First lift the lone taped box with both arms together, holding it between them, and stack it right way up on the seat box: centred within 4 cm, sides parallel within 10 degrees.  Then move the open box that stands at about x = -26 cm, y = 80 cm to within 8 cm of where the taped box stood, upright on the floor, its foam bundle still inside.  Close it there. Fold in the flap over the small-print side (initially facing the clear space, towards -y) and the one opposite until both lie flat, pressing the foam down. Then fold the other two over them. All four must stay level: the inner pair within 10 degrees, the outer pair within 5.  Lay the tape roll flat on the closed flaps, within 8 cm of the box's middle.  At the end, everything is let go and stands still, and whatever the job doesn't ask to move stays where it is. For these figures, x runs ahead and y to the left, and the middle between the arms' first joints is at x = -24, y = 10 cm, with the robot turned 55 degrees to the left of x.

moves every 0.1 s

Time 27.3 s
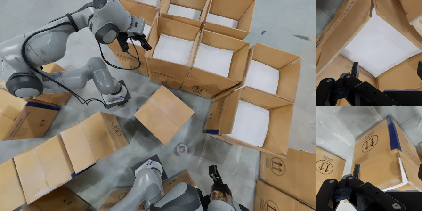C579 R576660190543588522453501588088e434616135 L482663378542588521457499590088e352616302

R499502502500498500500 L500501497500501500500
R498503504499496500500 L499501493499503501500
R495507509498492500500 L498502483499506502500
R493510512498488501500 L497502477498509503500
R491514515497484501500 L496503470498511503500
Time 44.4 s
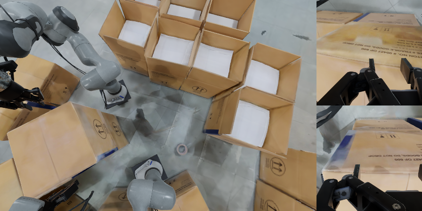C579 R404636186491599513413499450087e464632094 L356634271486596475584525549044e358637383

R528489516500500498500 L532489509502497498500
R528493518 L535494509502498498500
R527496519 L535498508502498497500
R526499519500499500500 L535500507502498497500
R527500519 L535500507502497497500
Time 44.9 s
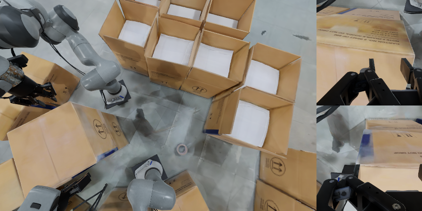C579 R418633195492599512414500449087e465628096 L374631275491597477582520553044e360634383

R526500518 L535500508502497497500
R526499518 L535500507503498497500
R526499518500499499500 L536500507503498497500
R526499519 L535499507502497497500
R525499519 L534499507502497497500
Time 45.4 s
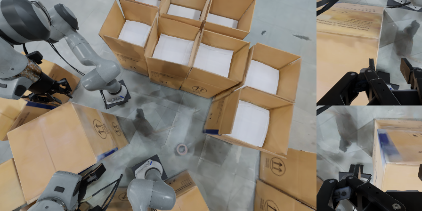C579 R431632203492599512415500448087e466624099 L392631279496598481580514558044e361631381

R525499519 L534500507502497497500
R526500519500499499500 L536501507502498497500
R526500520 L536500508502498497500
R525500520500499499500 L534500511502497498500
R524501520 L533500511502497498500
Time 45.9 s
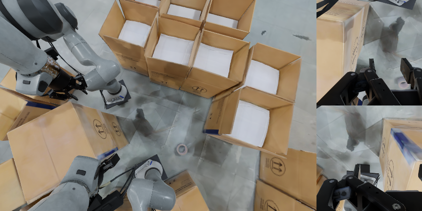C579 R444632213492599512416500446087e467619102 L410631283501599484578509562044e362628380

R523502521501499499500 L534501512502497498500
R523502522501498499500 L533502513502497497500
R522502522 L533502515502497498500e496497494
R522503523500499499500 L532502516501497498500e496497494
R521504524500498499500 L532502517502497498500
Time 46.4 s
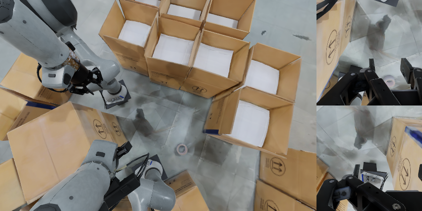C579 R454632223493599512417501444087e468614107 L425631290504599487574506567044e362626378

R521504524500498499500 L531503518502497498500
R520504524500498499500 L530503519502497499500
R519504524500497498500 L530503520501497499500
R518504525501497498500 L528504522501497499500
R518504525501498498500 L527504523502497499500
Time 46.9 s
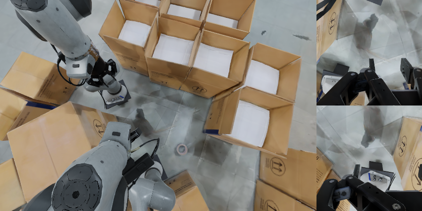C579 R465634236494599513421503439087e469607115 L441633301507599490570503571044e363624378

R517505525500498499495 L526505524502497500500e496497494
R516506526500497499495 L525504524502497500500e495497493
R516506527501497498495 L524504526501496499500
R515507526501497498500 L524504527501496499500
R513507526501497498500 L522506528501497500500
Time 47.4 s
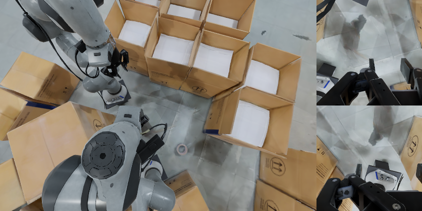C579 R472638249495599514424505435082e471601124 L454636315507599492565501576044e362623376

R513507527500497498500 L521507528501497500500
R513508528500496498500 L520506528501497500500
R511508527501496498500 L519506529502497500500
R511508528501497498495 L519506531502497501500
R511508527501497497495 L519505531501497501500e499494493
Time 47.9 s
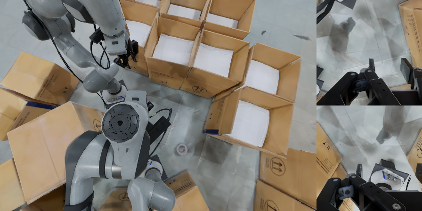C579 R478642263497599514429508430079e474595135 L464639329506600494561501579044e363623376

R511508527500496498500 L518505530501497501500e498494493
R511509527501496498500 L518506531501496500500
R511508528501496498500 L518506530501496500500
R511508527501497498500 L518506530501497501500
R510508527500497498500 L518505530501498501500
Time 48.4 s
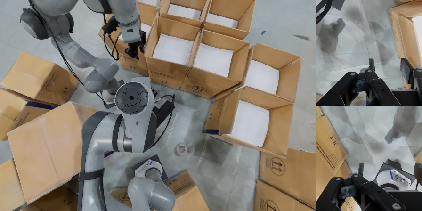C579 R483646277498599515435511425077e477592147 L472643345504600496555501583044e364620374

R511508527501496498500 L519505530501497501500
R510508528501496498495 L518506531501497500500
R511509527501496498495 L518506531501497500500e506490494
R511509528500496498495 L518506529501497501500e507489493
R511508528500497498500 L518506530501497501500
